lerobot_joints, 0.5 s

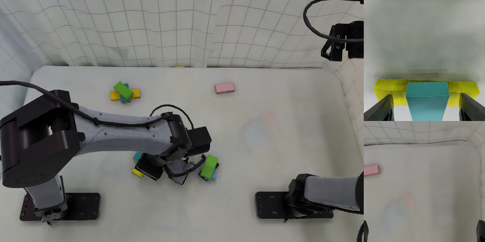R joints -13 77 99 -85 -6 -10, 271 -359 320, 46 -1 -89, -3 -100 -1, 98. L joints -71 107 64 -61 -14 44, 124 80 31, 15 30 -94, -90 44 0, 59. Camera -91 4 738, 43 -2 -90, -1 -100 2
{"right_j1.pos": -13.5, "right_j2.pos": 76.9, "right_j3.pos": 98.8, "right_j4.pos": -84.8, "right_j5.pos": -5.8, "right_j6.pos": -10.3, "right_grip.pos": 100, "left_j1.pos": -70.7, "left_j2.pos": 107.0, "left_j3.pos": 63.9, "left_j4.pos": -61.1, "left_j5.pos": -14.0, "left_j6.pos": 44.1, "left_grip.pos": 60}

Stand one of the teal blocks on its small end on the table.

{"right_j1.pos": -13.5, "right_j2.pos": 76.9, "right_j3.pos": 98.8, "right_j4.pos": -84.8, "right_j5.pos": -5.8, "right_j6.pos": -10.3, "right_grip.pos": 100, "left_j1.pos": -70.3, "left_j2.pos": 106.2, "left_j3.pos": 64.0, "left_j4.pos": -61.0, "left_j5.pos": -13.6, "left_j6.pos": 44.5, "left_grip.pos": 0}
